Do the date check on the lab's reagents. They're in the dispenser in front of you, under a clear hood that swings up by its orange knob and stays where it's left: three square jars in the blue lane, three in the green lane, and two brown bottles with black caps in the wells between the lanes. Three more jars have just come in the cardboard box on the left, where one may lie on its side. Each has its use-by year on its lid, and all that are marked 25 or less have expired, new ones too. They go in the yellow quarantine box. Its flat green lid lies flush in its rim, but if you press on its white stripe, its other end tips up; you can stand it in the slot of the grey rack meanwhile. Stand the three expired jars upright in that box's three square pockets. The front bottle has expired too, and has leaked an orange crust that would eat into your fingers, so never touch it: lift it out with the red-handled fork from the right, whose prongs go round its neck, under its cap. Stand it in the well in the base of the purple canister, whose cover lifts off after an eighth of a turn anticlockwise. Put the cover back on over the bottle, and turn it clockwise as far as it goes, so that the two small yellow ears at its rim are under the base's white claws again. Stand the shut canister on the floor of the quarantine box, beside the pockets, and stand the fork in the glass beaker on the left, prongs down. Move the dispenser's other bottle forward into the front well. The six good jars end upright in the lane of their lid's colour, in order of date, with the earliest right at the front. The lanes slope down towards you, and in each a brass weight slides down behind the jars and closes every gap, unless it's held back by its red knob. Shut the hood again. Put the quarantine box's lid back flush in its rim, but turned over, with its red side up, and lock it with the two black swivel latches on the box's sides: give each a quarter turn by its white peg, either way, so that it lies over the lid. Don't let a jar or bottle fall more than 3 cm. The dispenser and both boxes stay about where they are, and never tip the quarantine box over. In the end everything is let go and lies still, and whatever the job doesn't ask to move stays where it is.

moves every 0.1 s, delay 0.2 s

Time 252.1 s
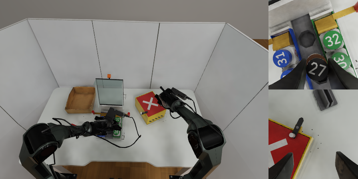C549 R553686379522591536579505438059 L466703357503581558592520467029

L497504486512498505490
L498505497508498503490
L498507503505498502490
L498507504504498502490
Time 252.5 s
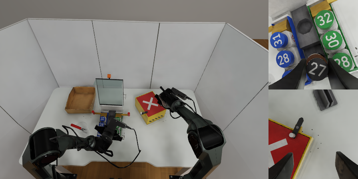C549 R553686379522591536579505438059 L466707347497574567591530471029

L498503504504499501490
L498500503503499501490
L501498498503499501490
L504498494
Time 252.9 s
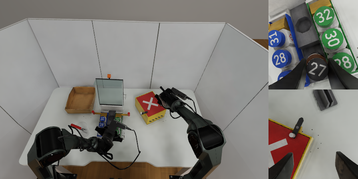C549 R553686379522591536579505438059 L466709348496573569591531472029

L503498495
L502498496
L500502501494499496490
L497505506487499491490
